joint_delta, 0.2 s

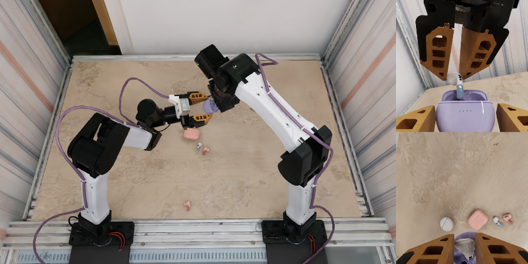R joints 39 110 118 -79 16 102, 358 -79 246, 42 -2 -91, -83 -41 -37, 15. L joints -28 115 51 79 52 1, 345 -33 218, 14 -98 16, -95 -18 -25, 49. Camera -167 -7 962, 49 0 -87, -1 -100 -1

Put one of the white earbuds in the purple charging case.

R504496486531489508496 L500501500499504500457
